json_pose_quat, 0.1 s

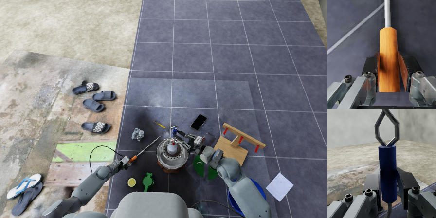R 425 -62 569, 57 82 1, 82 -57 -1, 20. L 420 240 13, 51 -47 -72, -71 -70 -5, 24. Camera 73 -28 1434, 49 3 -87, 4 -100 -1
{"right": {"position": [0.425, -0.062, 0.569], "rotation": [0.335, -0.623, -0.324, -0.628], "gripper": 0.020}, "left": {"position": [0.420, 0.240, 0.013], "rotation": [0.122, 0.852, -0.368, 0.351], "gripper": 0.024}}

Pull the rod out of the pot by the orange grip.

{"right": {"gripper": 0.000}, "left": {"position": [0.420, 0.239, 0.013], "gripper": 0.048}}
